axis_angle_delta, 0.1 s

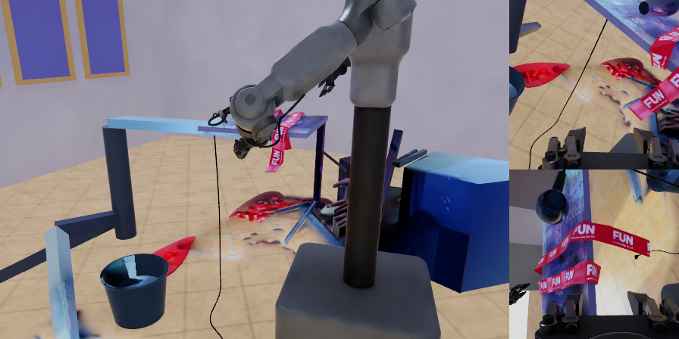R 226 -320 80, 31 81 -49, -3 -51 -86, 53. L 297 488 -3, 30 -79 -53, -71 -56 42, 57. Camera -26 1502 277, 28 -91 -30, -96 -29 -1

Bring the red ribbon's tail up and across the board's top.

done
